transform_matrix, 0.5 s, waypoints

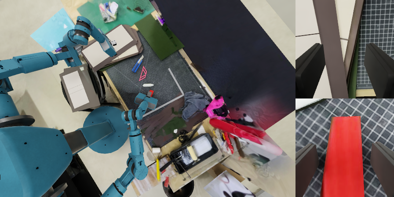R 612 11 21, 40 29 -87, 60 -80 1, 53. L 556 401 123, 17 0 -99, -4 -100 0, 39. Camera 541 -86 878, 6 10 -99, 85 -53 0
right matrix: 0.691 0.599 0.404 0.612 0.525 -0.801 0.289 0.011 0.497 0.012 -0.868 0.021; gripper: 0.053
left matrix: 0.985 -0.039 0.170 0.556 -0.039 -0.999 -0.004 0.401 0.170 -0.003 -0.986 0.123; gripper: 0.039

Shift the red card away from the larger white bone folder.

right matrix: 0.690 0.601 0.403 0.614 0.526 -0.799 0.292 0.011 0.498 0.010 -0.867 0.019; gripper: 0.054
left gripper: 0.040
